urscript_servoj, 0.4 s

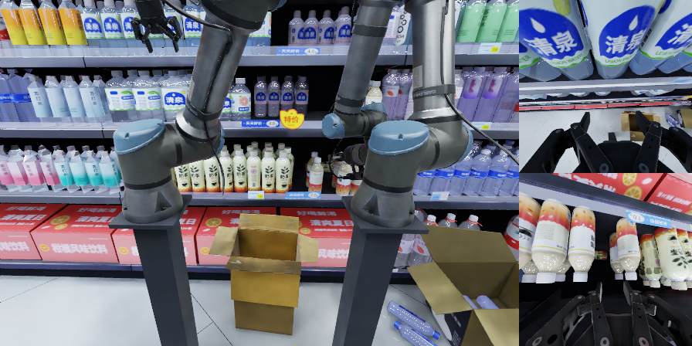R joints -66 -107 -152 -125 -83 3, 438 -294 194, 87 26 -41, -29 96 1, 46. L joints -46 -54 -111 -86 72 41, 371 358 604, 45 -2 -89, -2 -100 2, 88. Camera -575 -2 561, 92 3 -40, 3 -100 0
servoj([-1.1587, -1.8610, -2.6480, -2.1761, -1.4468, 0.0490]) # right
rq_move(120) # right
servoj([-0.8093, -0.9433, -1.9336, -1.5093, 1.2619, 0.7165]) # left
rq_move(0) # left

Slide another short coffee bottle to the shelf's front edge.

servoj([-1.4841, -1.8814, -2.6004, -2.2027, -1.7232, -0.0684]) # right
rq_move(118) # right
